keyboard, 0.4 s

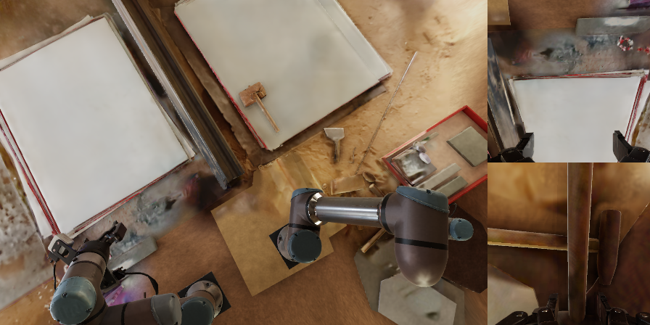R 755 1376 -37, 0 100 0, 70 0 72, 46. L -407 890 -40, -25 88 41, -86 -1 -52, 87. Camera 1408, 0 98 18, 100 0 0

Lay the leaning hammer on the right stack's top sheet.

R> f2 s1 x4
